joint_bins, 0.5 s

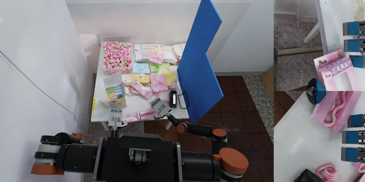R joints 145 -70 -16 76 -66 -37 -60, 458 -143 36, 13 -17 -98, -98 -16 -10, 47, tips -99 -57 141, -113 -131 143, -76 -133 135, -49 -146 130. L joints -96 -93 -12 77 -98 79 -88, 354 168 36, 1 15 -99, 85 52 9, 55, tips -100 57 140, -114 138 143, -77 138 136, -47 148 130. Camera -85 13 1311, 50 2 -86, 6 -100 2

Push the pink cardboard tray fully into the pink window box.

131 128 126 125 121 131 136 82 128 128 128 128 128 128 128 128 128 128 128 128 127 123 127 129 125 129 141 95 128 128 128 128 128 128 128 128 128 128 128 128
